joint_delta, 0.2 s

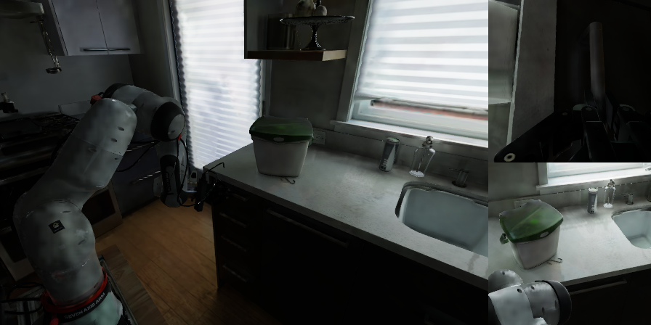R joints 5 41 27 -123 -123 102 52, 628 161 -76, 85 -45 -27, -32 -5 -95, 15. Camera 27 -575 548, 61 66 -44, 73 -68 -1

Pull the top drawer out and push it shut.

R503459513417518483532485
